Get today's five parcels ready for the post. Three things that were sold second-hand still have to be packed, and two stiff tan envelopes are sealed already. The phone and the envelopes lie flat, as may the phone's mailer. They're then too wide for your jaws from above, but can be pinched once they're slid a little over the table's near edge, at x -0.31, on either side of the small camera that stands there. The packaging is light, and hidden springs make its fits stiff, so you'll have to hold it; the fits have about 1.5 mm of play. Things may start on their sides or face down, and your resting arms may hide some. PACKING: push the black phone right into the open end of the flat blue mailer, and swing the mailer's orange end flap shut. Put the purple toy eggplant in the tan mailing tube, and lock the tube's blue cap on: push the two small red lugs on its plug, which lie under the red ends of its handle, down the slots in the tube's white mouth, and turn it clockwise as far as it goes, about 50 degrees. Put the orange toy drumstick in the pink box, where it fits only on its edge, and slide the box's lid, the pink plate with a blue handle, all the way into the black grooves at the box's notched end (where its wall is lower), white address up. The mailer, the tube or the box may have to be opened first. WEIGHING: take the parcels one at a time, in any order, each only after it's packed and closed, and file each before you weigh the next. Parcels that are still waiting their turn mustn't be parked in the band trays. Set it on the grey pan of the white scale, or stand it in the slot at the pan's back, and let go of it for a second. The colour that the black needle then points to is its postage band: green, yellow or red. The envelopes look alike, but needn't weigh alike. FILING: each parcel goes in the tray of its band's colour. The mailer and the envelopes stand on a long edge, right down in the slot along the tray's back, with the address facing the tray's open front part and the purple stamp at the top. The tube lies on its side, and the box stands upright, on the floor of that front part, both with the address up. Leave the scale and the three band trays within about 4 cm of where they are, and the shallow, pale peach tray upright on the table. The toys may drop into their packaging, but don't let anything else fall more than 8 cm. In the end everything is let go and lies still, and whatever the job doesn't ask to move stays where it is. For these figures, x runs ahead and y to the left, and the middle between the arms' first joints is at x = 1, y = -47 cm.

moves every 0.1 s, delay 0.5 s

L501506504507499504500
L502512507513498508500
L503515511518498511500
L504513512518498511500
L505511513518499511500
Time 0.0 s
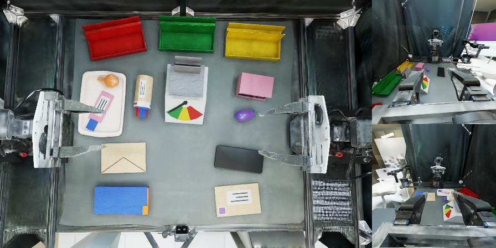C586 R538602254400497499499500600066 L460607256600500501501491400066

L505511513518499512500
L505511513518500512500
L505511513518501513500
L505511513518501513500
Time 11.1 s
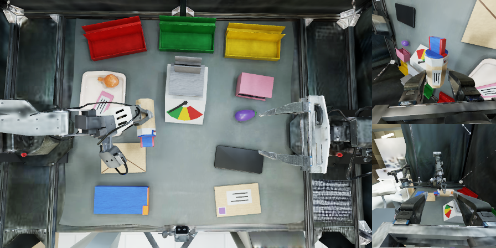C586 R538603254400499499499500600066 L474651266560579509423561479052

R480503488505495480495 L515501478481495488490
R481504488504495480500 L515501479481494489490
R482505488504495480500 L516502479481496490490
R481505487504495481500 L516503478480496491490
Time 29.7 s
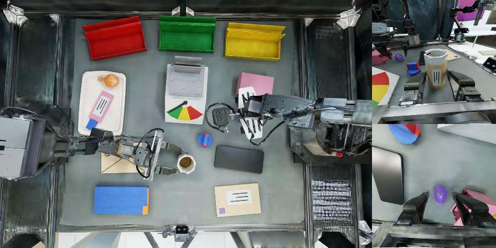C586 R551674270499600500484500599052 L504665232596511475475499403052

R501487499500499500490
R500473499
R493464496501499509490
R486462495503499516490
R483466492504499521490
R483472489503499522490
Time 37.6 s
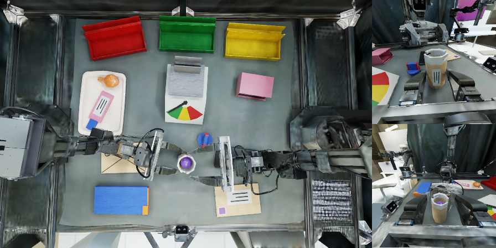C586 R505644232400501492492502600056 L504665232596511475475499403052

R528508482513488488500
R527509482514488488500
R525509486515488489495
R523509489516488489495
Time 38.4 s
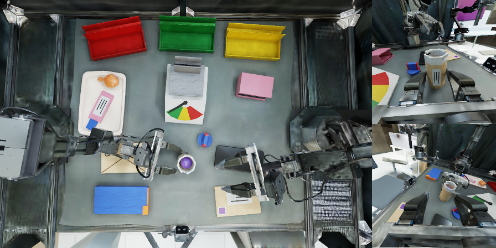C586 R526644223407528475469481593055 L504665232596511475475499403052

R504504505515492489500
R500503509516493489500
R497502510515493488495
R495502512514494487495
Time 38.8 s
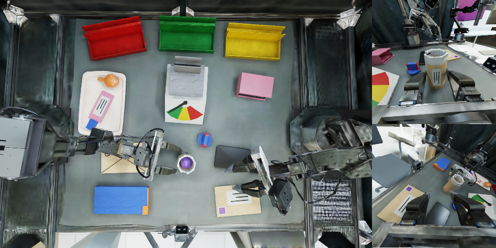C586 R534649221417546470453468582050 L504665232596511475475499403052

R493502515515494486500
R491502516515493486500
R489502518514493485500
R487502519513493484500
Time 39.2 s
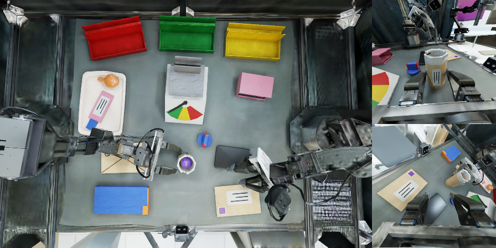C586 R537653224428564472438460567048 L504665232596511475475499403052

R484501520512493483495
R483500520511493483495
R482500521509493482500
R480498521508493482500
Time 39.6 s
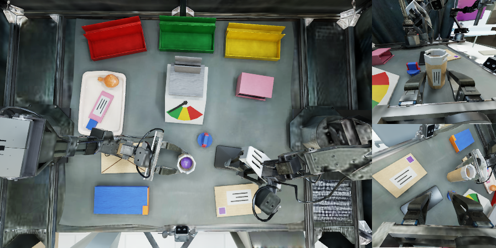C586 R536655229443580480426460554045 L504665232596511475475499403052

R479497523508493483500
R480497521506493484500
R483495515504495489500
R484495512503496492500
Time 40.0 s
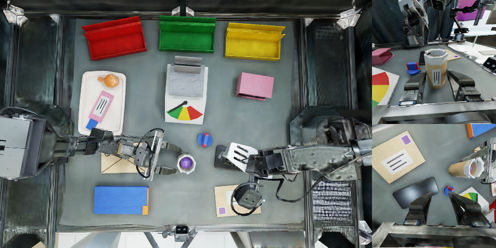C586 R532656236463592490414470541040 L504665232596511475475499403052

R485495510502496494500
R486495509501497495500
R487494508501498496500
R489494507501498496500
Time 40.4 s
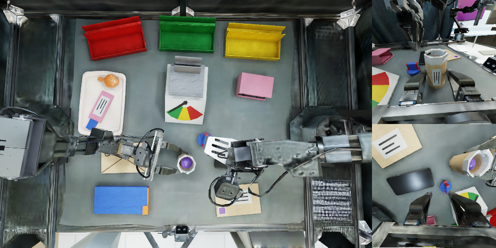C586 R526657244485599497406486531040 L504665232596511475475499403052

R490495506501498497500
R490495506500498497500
R490495506500498497500
R491494504
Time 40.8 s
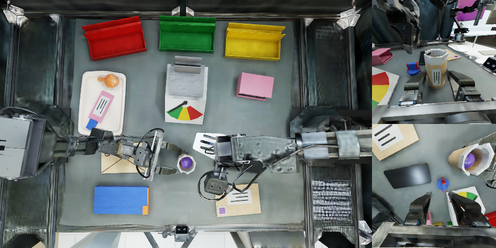C586 R523657247494600499404494527040 L504665232596511475475499403052

R494494501
R495494501
R496495500
R495495501
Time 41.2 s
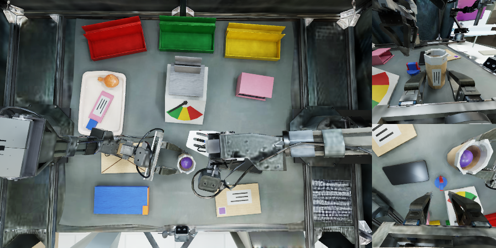C586 R521657249499600501403499524040 L504665232596511475475499403052

R495495500
R496496500
R498497500
hold
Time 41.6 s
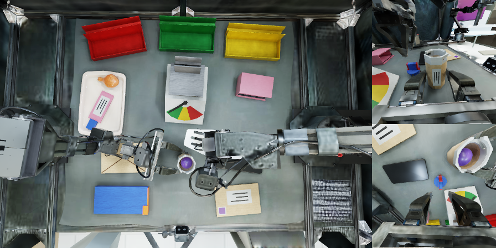C586 R520657250501600501403501524040 L504665232596511475475499403052

hold
hold
hold
R500513498500498500500
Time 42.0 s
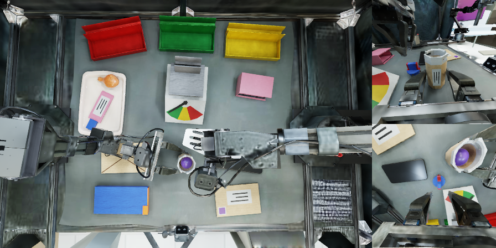C586 R519656250500600501403500524040 L504665232596511475475499403052

R500526496500496501500
R501533497500497500500
R503533498
R505531498
R504531498
R505521499
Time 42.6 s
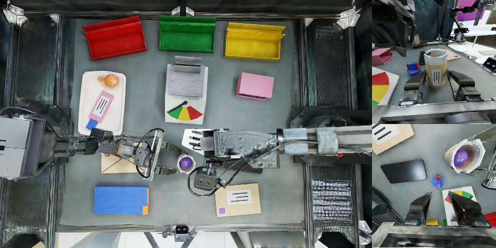C586 R518657250499600500403499522040 L504665232596511475475499403052

R505512498
R505506498
R505505498
R505504498500499499460
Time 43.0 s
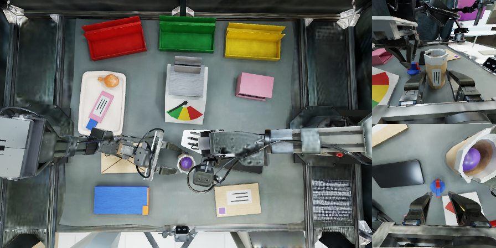C586 R517667250499600500402499521040 L504665232596511475475499403052

R504504498500499499460
R502503498500499499475
R501501499500499500489
R501501499500499500489
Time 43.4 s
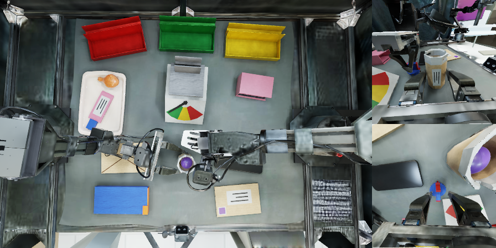C586 R517670250499600500402499521040 L504665232596511475475499403052

R501501499500500500489
R501481498
R501460498499502501490
R498443499499503502490
